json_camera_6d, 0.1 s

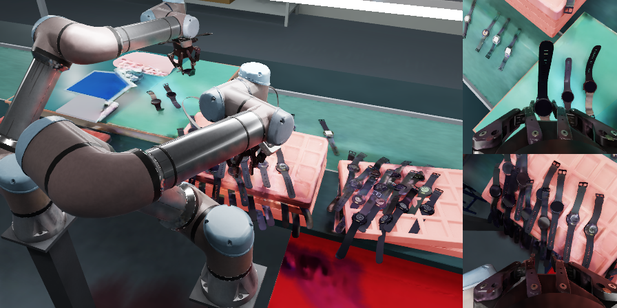R 36 51 1153, -7 81 59, 96 -11 26, 40. L -186 -355 1709, 11 76 63, -92 32 -22, 42. Camera 940, 0 -79 -61
{"right": {"position": [0.036, 0.051, 1.153], "rotation": [-0.275, -0.582, 0.765, 0.959, -0.109, 0.262], "gripper": 0.040}, "left": {"position": [-0.186, -0.355, 1.709], "rotation": [0.371, 0.560, -0.741, -0.922, 0.320, -0.219], "gripper": 0.042}}

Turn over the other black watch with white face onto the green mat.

{"right": {"position": [0.044, 0.087, 1.152], "rotation": [-0.273, -0.583, 0.765, 0.962, -0.160, 0.221], "gripper": 0.040}, "left": {"position": [-0.202, -0.318, 1.777], "rotation": [0.376, 0.561, -0.738, -0.927, 0.224, -0.301], "gripper": 0.003}}
